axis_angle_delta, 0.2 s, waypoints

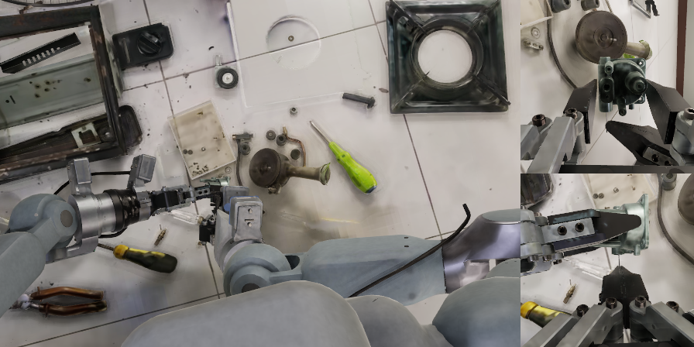R 280 13 105, 46 13 -88, -19 -95 -24, 1. L 314 5 111, 2 -90 -43, -14 -43 89, 39. Camera 100 -19 1474, 16 -4 -99, -25 -97 0

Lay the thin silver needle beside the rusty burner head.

right position: -1.8 0.4 -0.1; rotation: 0.19 0.97 0.12 0.3; gripper: 0.0
left position: 0.0 0.0 0.0; rotation: -0.02 -0.14 0.99 0.1; gripper: 0.0
